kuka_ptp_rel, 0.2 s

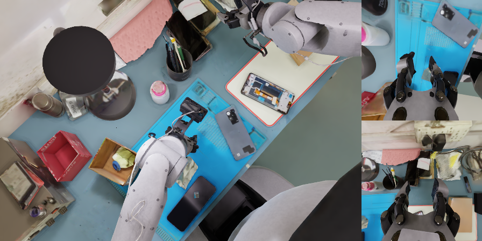R joints -32 -11 24 -113 -6 34 26, 506 -359 224, 76 0 -65, 0 -100 0, 59. L joints 43 -69 -24 -98 45 -14 -67, 340 -51 99, 9 -45 -89, -97 -22 1, 33. Camera 271 45 998, 12 -12 -99, -69 -72 0

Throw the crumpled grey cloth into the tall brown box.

R: GRIP(59.6)
L: PTP_REL {A1 -3.06, A2 3.15, A3 3.12, A4 -1.39, A5 -3.37, A6 -7.62, A7 -7.83}
L: GRIP(34.3)
